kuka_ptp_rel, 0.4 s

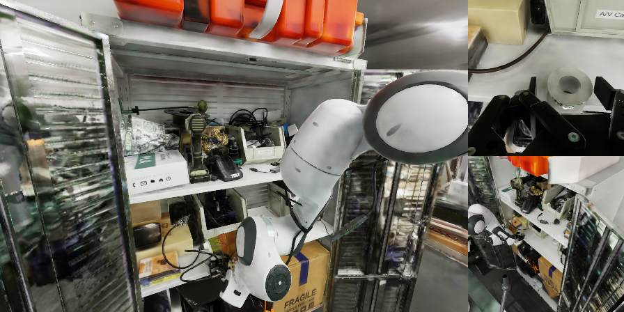R joints 19 50 1 -101 -151 145 -18, 711 221 35, 87 3 -49, 3 -100 -1, 71. Camera 162 450 545, 86 -46 -21, -47 -88 0

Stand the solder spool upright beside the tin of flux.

PTP_REL {A1 -0.18, A2 -0.06, A3 0.20, A4 -0.10, A5 -0.04, A6 -0.08, A7 -0.12}
GRIP(71.4)
